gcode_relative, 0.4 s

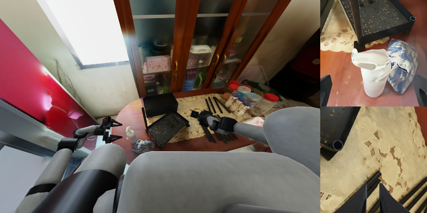R 474 -220 161, 69 15 -70, 71 -32 63, 13. L 351 317 173, 26 -83 -50, -95 -30 0, 89. Base. Camera 65 60 691, 70 1 -72, 1 -100 0

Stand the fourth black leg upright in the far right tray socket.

T1 G91 G1 X15.4 Y-42.5 Z-10.9 A10.5 B3.4 C-9.7 S13.9
